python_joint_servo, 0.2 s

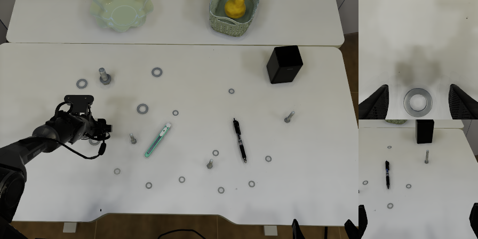R joints 3 -1 -27 -2 64 -1, 103 -306 248, 87 5 -50, 6 -100 1, 100. L joints -11 103 -49 18 21 -31, 356 264 47, 35 3 -94, 8 -100 0, 57. Camera 21 -19 942, 39 3 -92, 7 -100 0
right.servo_j([0.056, -0.012, -0.470, -0.028, 1.112, -0.013])
right.gripper.move(0.100)
left.servo_j([-0.193, 1.801, -0.854, 0.316, 0.359, -0.545])
left.gripper.move(0.057)

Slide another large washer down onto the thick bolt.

left.servo_j([-0.208, 1.779, -0.799, 0.359, 0.330, -0.602])
